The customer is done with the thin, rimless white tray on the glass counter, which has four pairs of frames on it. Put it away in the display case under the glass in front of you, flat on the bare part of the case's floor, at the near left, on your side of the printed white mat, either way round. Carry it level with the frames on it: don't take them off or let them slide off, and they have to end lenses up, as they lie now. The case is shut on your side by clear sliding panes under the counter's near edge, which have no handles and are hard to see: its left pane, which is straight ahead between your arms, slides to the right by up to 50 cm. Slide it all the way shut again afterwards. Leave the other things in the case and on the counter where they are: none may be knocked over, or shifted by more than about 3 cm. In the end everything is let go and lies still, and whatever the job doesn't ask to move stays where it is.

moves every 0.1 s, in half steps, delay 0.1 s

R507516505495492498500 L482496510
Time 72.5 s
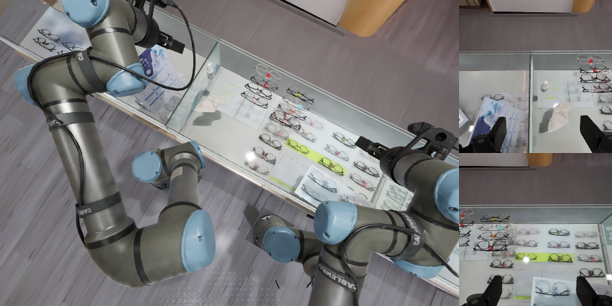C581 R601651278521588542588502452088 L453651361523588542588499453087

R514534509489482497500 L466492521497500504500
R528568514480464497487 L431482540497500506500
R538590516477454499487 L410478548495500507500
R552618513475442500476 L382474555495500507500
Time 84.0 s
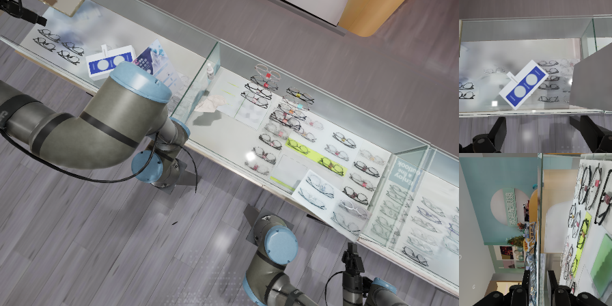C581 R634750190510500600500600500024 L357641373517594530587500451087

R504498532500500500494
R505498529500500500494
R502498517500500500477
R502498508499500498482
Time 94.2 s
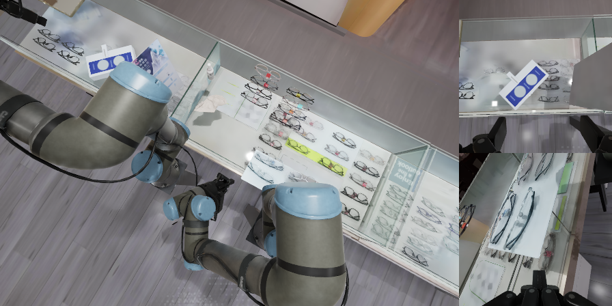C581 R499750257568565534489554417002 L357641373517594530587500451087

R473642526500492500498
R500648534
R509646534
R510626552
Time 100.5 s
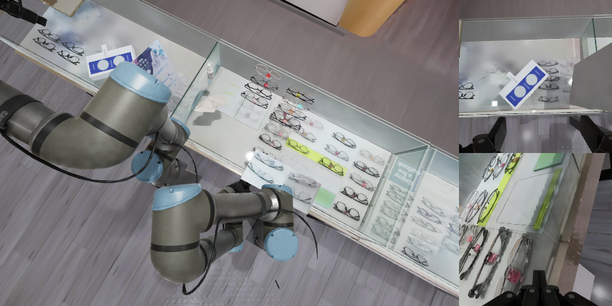C581 R533792258567565536492554416002 L357641373517594530587500451087

R527500488
R517500493
R506498499
R504498500
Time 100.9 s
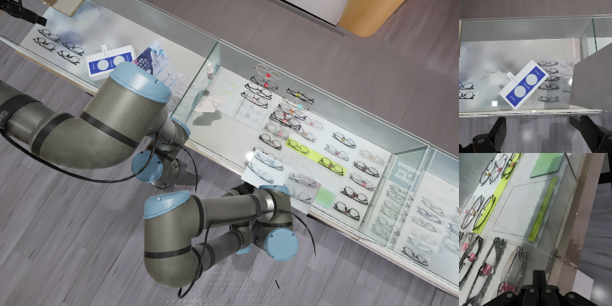C581 R536793256567565536492554416002 L357641373517594530587500451087

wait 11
R501498497
R499498494
R486498499
R472500506
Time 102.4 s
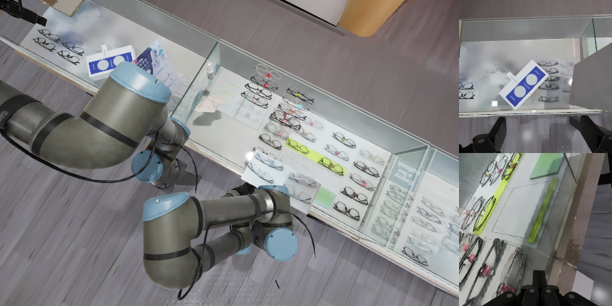C581 R537792256567565536493554416002 L357641373517594530587500451087

R448500521
R438500529
R445500532
R459500529
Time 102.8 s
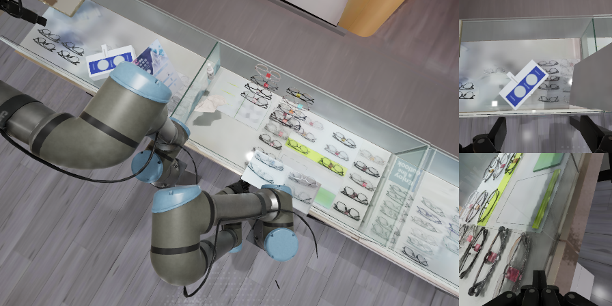C581 R528792259567565536492554416002 L357641373517594530587500451087

R478500519
R490500510
R500500504
R500500504
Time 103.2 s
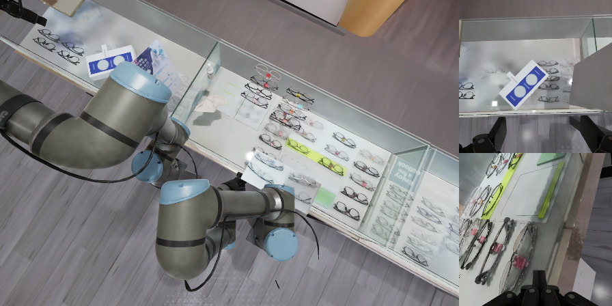C581 R525792263567565536492554416002 L357641373517594530587500451087

hold
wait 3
R501500502
R503500501
R512500496
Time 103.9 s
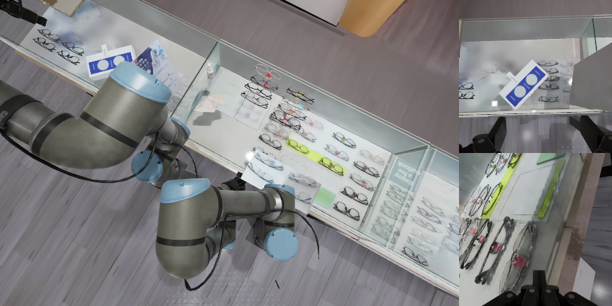C581 R525792263567565536492554416002 L357641373517594530587500451087

R520498491
R533498485
R538498482
R543500479
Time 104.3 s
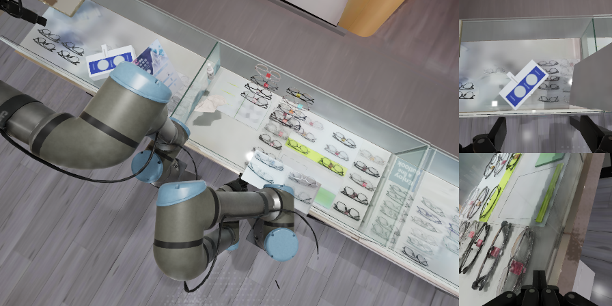C581 R529792260566565536492554416002 L357641373517594530587500451087

R543498479
R538498482
R531498486
R519498492
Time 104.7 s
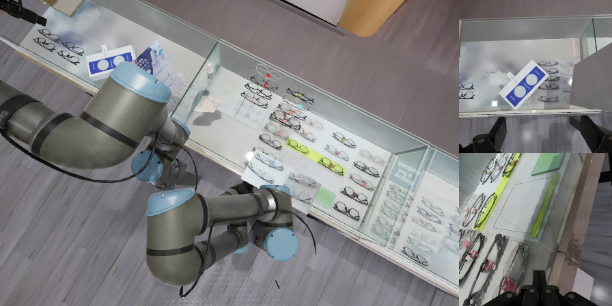C581 R535792257566565536492554416002 L357641373517594530587500451087

R512498496
R504498500
hold
hold
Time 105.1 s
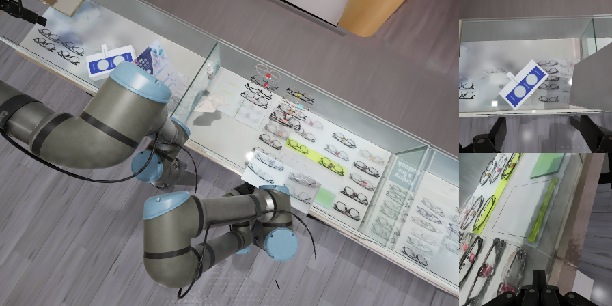C581 R537792256567565536492554416002 L357641373517594530587500451087

hold
R483498498504498500498
R464496497508496502498
R424492516524490510498
R402486537534484516498
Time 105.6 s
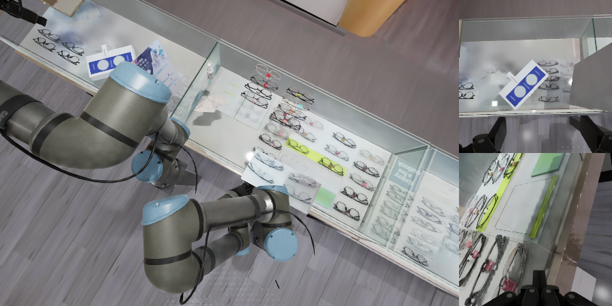C581 R531792256565564541493559419002 L357641373517594530587500451087

R380482556545478521498
R375480559546476523498
R371480560549474524498
R371480560548474522498
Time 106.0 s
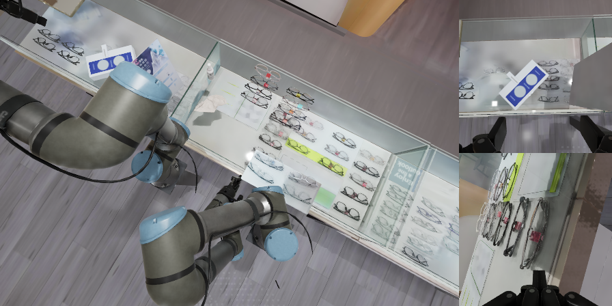C581 R509788267548555568495579439002 L357641373517594530587500451087

R367480565547474520498
R363482570545474521498
R361486575535472518498
R363490579525470512498
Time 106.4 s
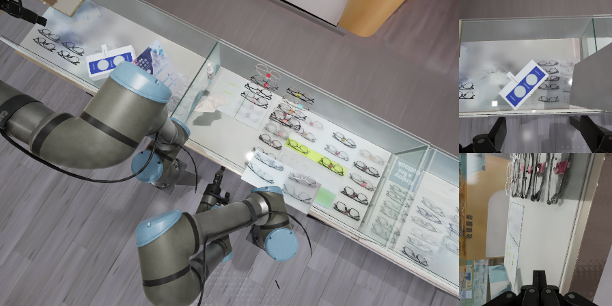C581 R487785278531540586493591460002 L357641373517594530587500451087

R373494580510470506498
R383498577504472503498
R412498561500478500498
R435500544502484499498
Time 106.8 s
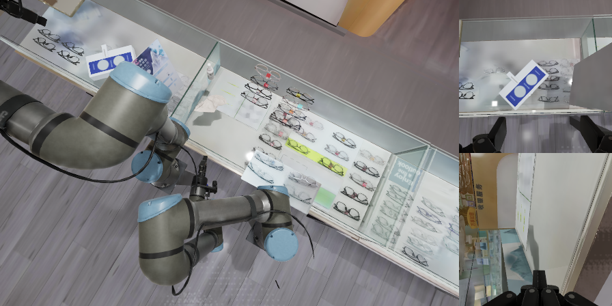C581 R463784294511534593496594466002 L357641373517594530587500451087

R468500522502492499498
R487500509
hold
hold
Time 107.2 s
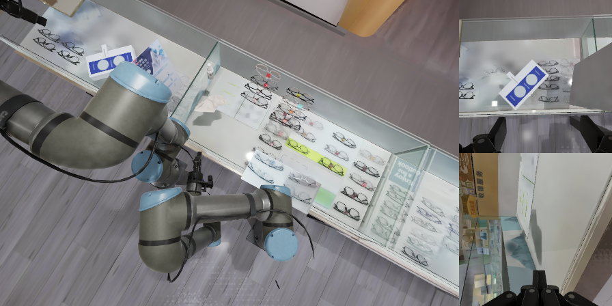C581 R459784296508534594498594466002 L357641373517594530587500451087

hold
R505500513
R512500527
R525500525500502500498
R533500514500504500498
R530500502500506500498
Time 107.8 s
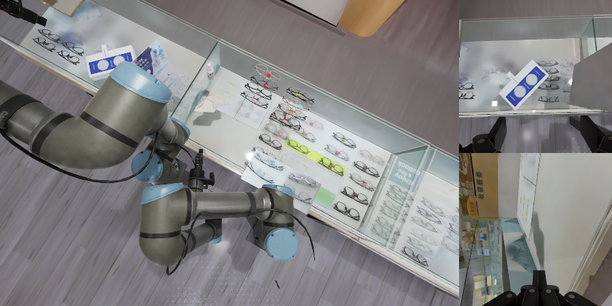C581 R462784300509534594497594466002 L357641373517594530587500451087

R523500497
R518500490498504501498
R517500489
R526500486500506500498
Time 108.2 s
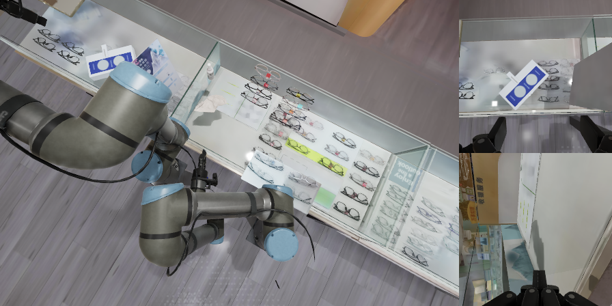C581 R466784299511534593496594466002 L357641373517594530587500451087

R533500482500508500498
R555500471500514500498
R568500461500516500498
R584498453500520500498
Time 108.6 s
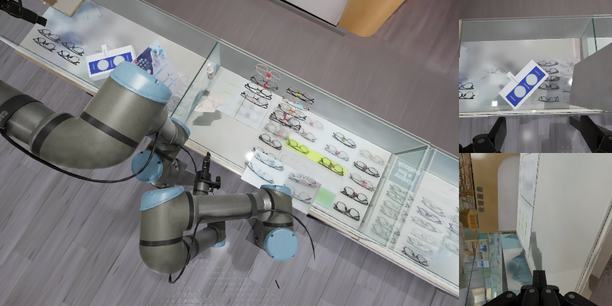C581 R475784294519534592494594467002 L357641373517594530587500451087

R587498451500520500498
R592500451500522500498
R592500451500522500498
R591500449498522501498
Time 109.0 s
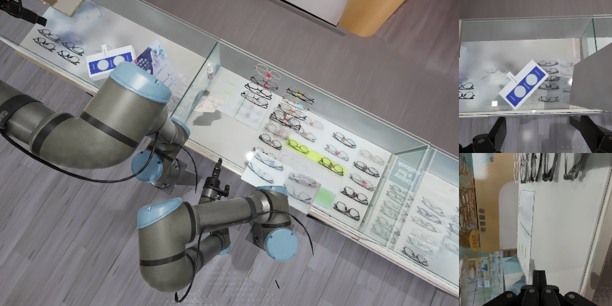C581 R492784285531534589489594468002 L357641373517594530587500451087

R592498448498520501498
R593500450500520500498
R593500450502522499498
R586500453502520499498
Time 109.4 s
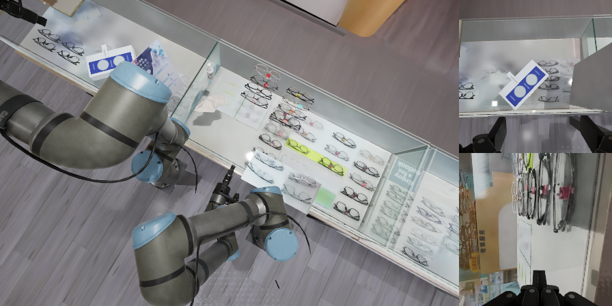C581 R506784277541535584485594469002 L357641373517594530587500451087

R579498457500518500498
R563498468500514500498
R548500476500512500498
R525500487
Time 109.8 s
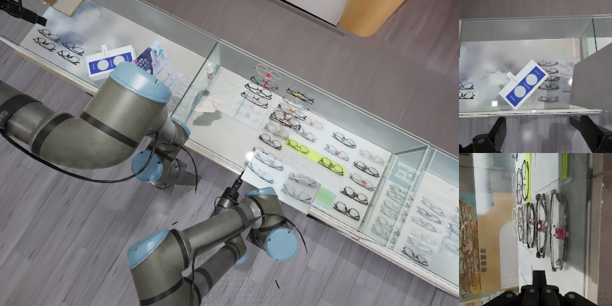C581 R520784269551534579481594471002 L357641373517594530587500451087

R511500494
hold
hold
hold
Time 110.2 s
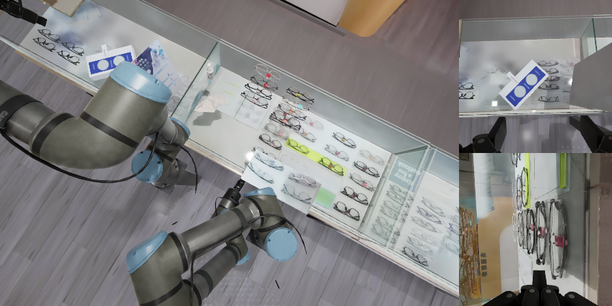C581 R522784269551534579481594471002 L357641373517594530587500451087

R490496485
R478492471
R465466444502494499514
R465442428504488498509
R474402427514486492518
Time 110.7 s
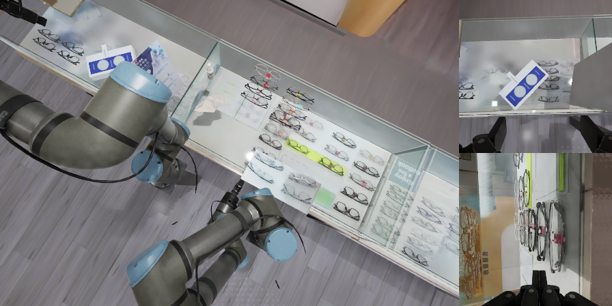C581 R517778260549532581483595472015 L357641373517594530587500451087

R487382441525488487506
R496378468535492481512
R501392486537496480500
R504422500530500484500
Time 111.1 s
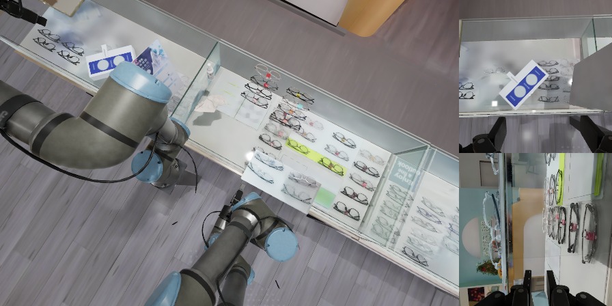C581 R516757253547511588496599490024 L357641373517594530587500451087

R503442501522500490500
R500474500512500496500
R499490498
hold
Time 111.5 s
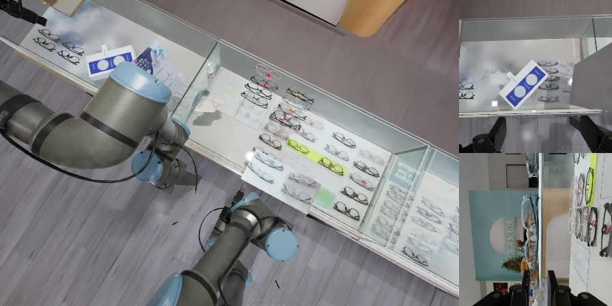C581 R516750253547500588500600500024 L357641373517594530587500451087

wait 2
R504500507
R509500516
R514500526
R516502530
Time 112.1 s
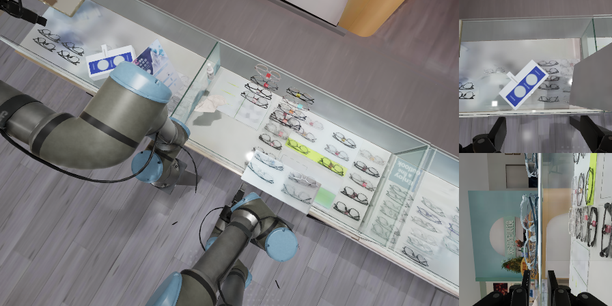C581 R518750255547500588500600500024 L357641373517594530587500451087

R516500530500500500494
R514500526500500500494
R509500516500500500477
R504500507500500500482
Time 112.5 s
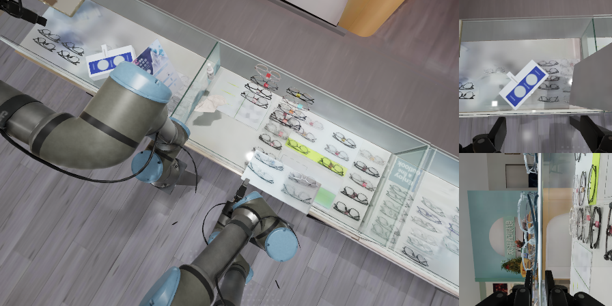C581 R520750260547500588500600500017 L357641373517594530587500451087

R501500502500500500484
hold
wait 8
R491500505
R482500510
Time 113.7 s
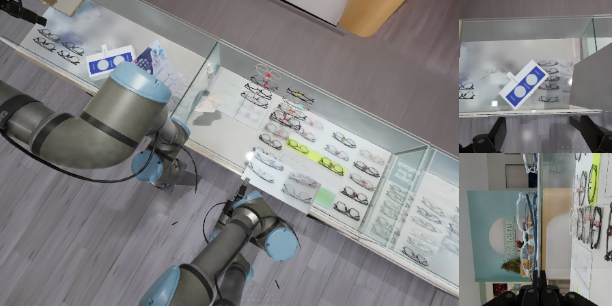C581 R520750260547500588500600500002 L357641373517594530587500451087

R471500513
R467500515
R466500516498502501498
R467502515
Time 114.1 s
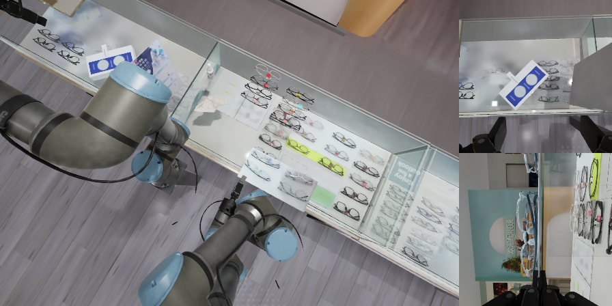C581 R515750263547500588500600500002 L357641373517594530587500451087

R468502513
R473500512
R483500507
R492500502
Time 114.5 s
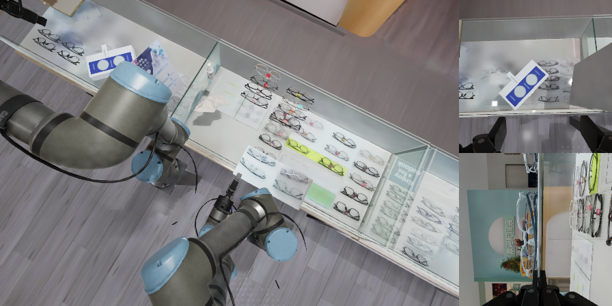C581 R510750266548500588500600500002 L357641373517594530587500451087

hold
hold
R487500505500502500498
R474500512
R462500518
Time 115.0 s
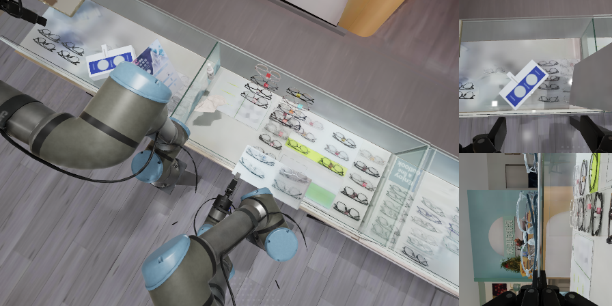C581 R508750267549500587500600500002 L357641373517594530587500451087

R457500521
R453502523500502500498
R453500523
R453500523
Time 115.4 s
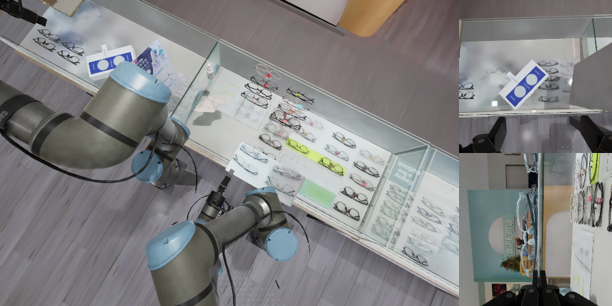C581 R500750271549500587500600500002 L357641373517594530587500451087

R456500524500502500498
R454500525
R454500525
R453500523500502500498
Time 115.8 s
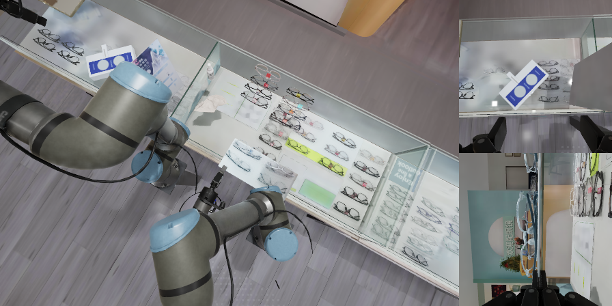C581 R492750275550500586500600500003 L357641373517594530587500451087

R455502522
R460502522
R465500519500502500498
R481500510
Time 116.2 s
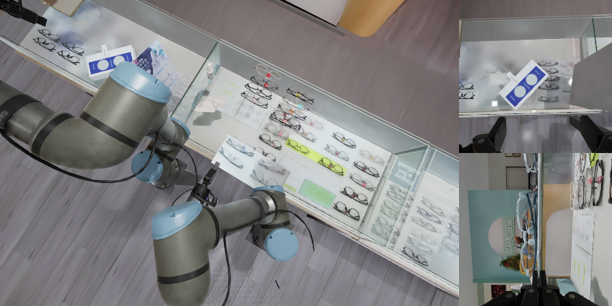C581 R485750279551500586500600500002 L357641373517594530587500451087

R493500504
hold
hold
R500500500500500500518
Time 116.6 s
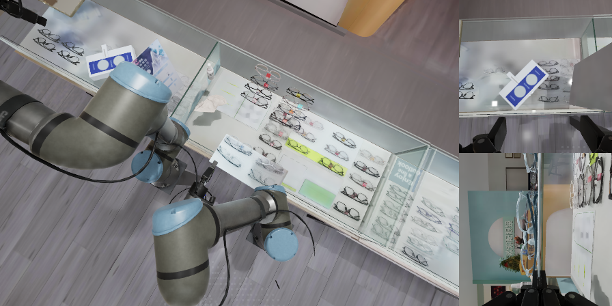C581 R483750280552500586500600500002 L357641373517594530587500451087

R500500500500500500518
R500500500500500500518
hold
hold
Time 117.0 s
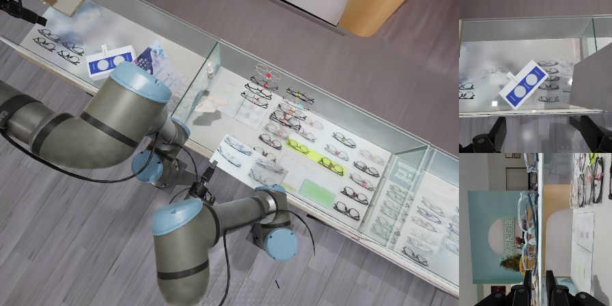C581 R483750280552500586500600500020 L357641373517594530587500451087

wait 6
R490500481
R478500464
R510500438
R552500429
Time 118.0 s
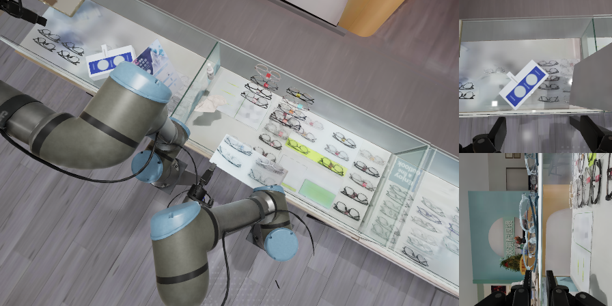C581 R482750276552500586500600500020 L357641373517594530587500451087

R602500420500496500500
R617500421
R619498426
R610498429500498500500
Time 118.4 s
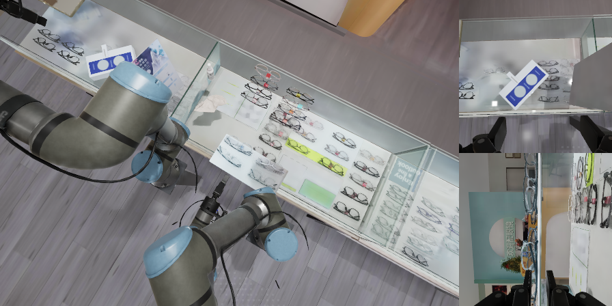C581 R499750261550500586500600500020 L357641373517594530587500451087

R582498446
R563500461500496500500
R529500482
R512500493
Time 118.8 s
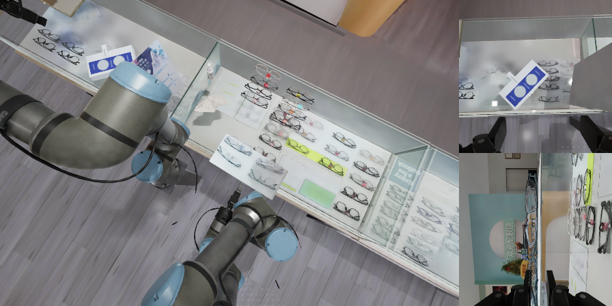C581 R515750252549500587500600500020 L357641373517594530587500451087

hold
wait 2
R504502507
R510502518
R516500530
